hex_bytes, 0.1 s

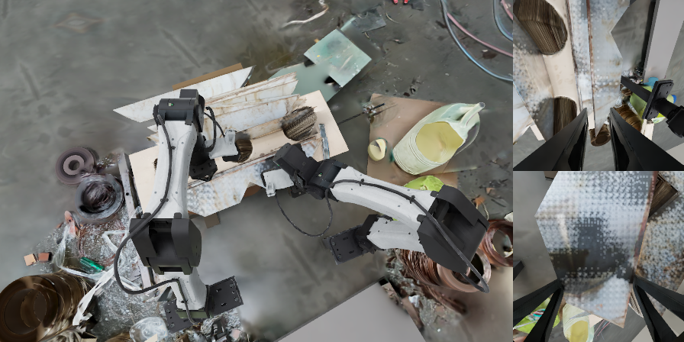R 96 836 239, -20 89 41, -32 -46 83, 95. L -135 751 200, 8 97 -23, 37 -24 -90, 32. Camera 892, 0 96 26, 100 0 0

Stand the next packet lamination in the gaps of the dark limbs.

7DE80E80171A8097FB4A2800800800800800800ABE
